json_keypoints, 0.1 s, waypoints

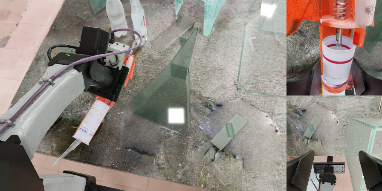R 277 -278 318, 48 -1 -87, -2 -100 0, 87. L 297 230 110, 42 -1 -91, -21 -97 -8, 51. Camera 0 3 709, 44 18 -88, 20 -97 -10
{"right": {"points": [219.0, -277.1, 422.7, 278.1, -224.3, 317.9, 276.2, -331.3, 317.6]}, "left": {"points": [246.0, 231.8, 218.4, 289.4, 195.5, 106.7, 304.4, 264.9, 112.7]}}

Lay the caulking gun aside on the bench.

{"right": {"points": [218.9, -277.1, 422.8, 278.1, -224.3, 318.0, 276.1, -331.2, 317.6]}, "left": {"points": [276.8, 275.0, 227.8, 326.9, 259.0, 118.1, 324.7, 298.6, 118.5]}}
